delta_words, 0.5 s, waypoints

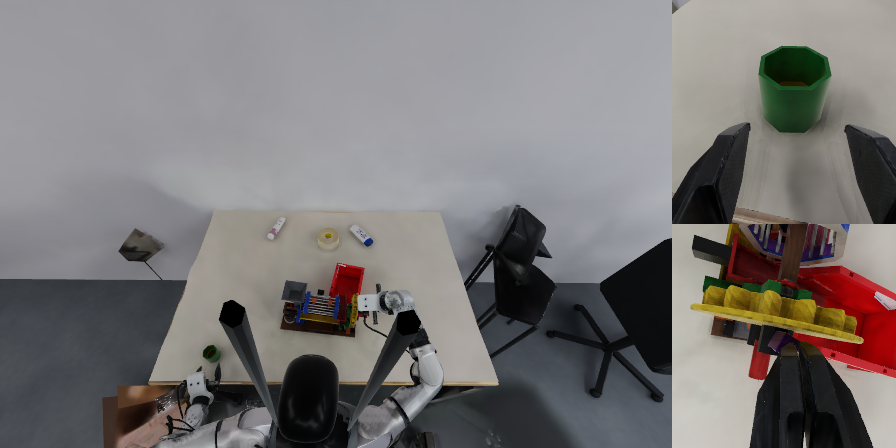R 99 872 394, -57 78 27, -5 -36 93, 0. L -421 1023 238, -16 37 92, 98 0 17, 55. Camera 1061, 1 76 65, 100 -1 0

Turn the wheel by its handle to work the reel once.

R up 3 away 1 tipaway 1 tipleft 1 L right 0 open 1
